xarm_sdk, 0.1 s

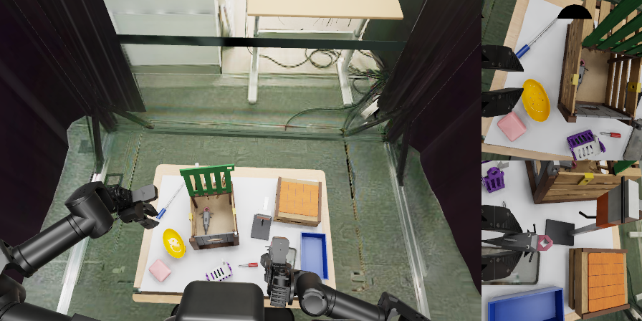R 275 -146 149, 47 4 -88, -5 -100 -7, 30. L 387 287 203, 7 -25 -97, -97 -26 0, 27. Camera 65 -44 1292, 47 2 -88, 4 -100 0
right.set_servo_cartesian([275.4, -145.6, 149.0, -175.3, -27.6, -4.9])
right.set_gripper_position(233)
left.set_servo_cartesian([387.1, 287.4, 202.5, -179.8, -14.9, -75.2])
left.set_gripper_position(215)

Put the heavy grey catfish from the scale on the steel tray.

right.set_servo_cartesian([277.0, -159.9, 139.7, -175.9, -19.4, -6.1])
right.set_gripper_position(0)
left.set_servo_cartesian([387.2, 287.3, 202.3, -179.8, -14.9, -75.3])
left.set_gripper_position(205)
